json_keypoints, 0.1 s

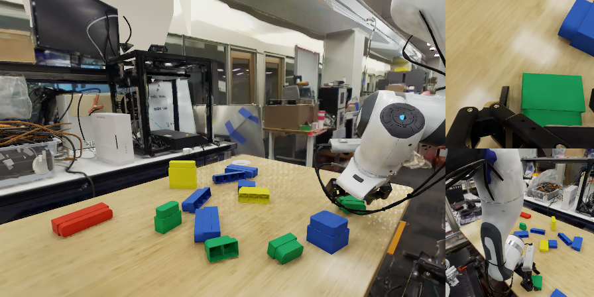R 437 -163 23, 44 -49 -75, -74 -68 1, 87. Camera 132 517 324, 78 -58 -21, -60 -80 -1
{"arm": {"points": [384.8, -103.3, 113.0, 477.0, -126.5, 22.2, 398.0, -198.8, 23.7]}}

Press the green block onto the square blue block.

{"arm": {"points": [384.2, -105.1, 110.0, 477.2, -129.6, 20.4, 396.5, -200.8, 20.6]}}
